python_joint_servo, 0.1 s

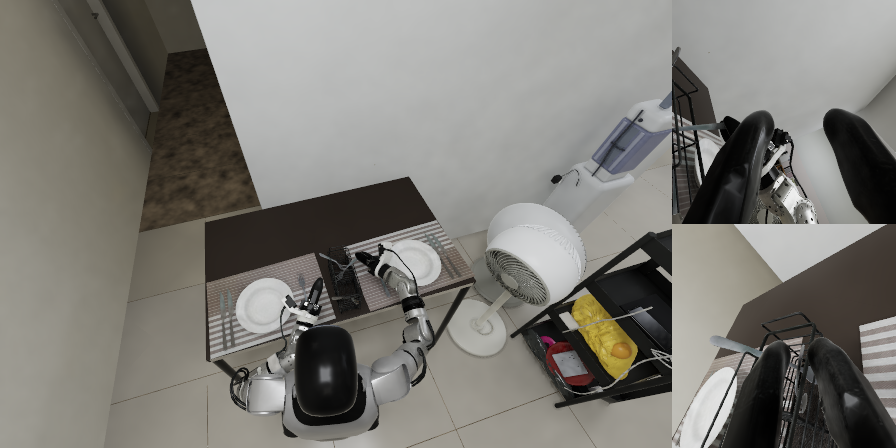R joints -43 -46 20 28 82 34 18, 430 -138 169, 77 60 -22, 36 -70 -61, 10. L joints -15 27 -52 -35 -82 -36 18, 293 9 256, 87 -40 29, -37 -12 92, 30. Camera -123 -26 1061, 62 -4 -79, -9 -100 -3
right.servo_j([-0.747, -0.802, 0.357, 0.483, 1.432, 0.588, 0.310])
right.gripper.move(0.010)
left.servo_j([-0.268, 0.469, -0.901, -0.604, -1.436, -0.623, 0.319])
left.gripper.move(0.030)

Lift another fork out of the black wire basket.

right.servo_j([-0.752, -0.802, 0.365, 0.484, 1.429, 0.595, 0.311])
right.gripper.move(0.000)
left.gripper.move(0.031)
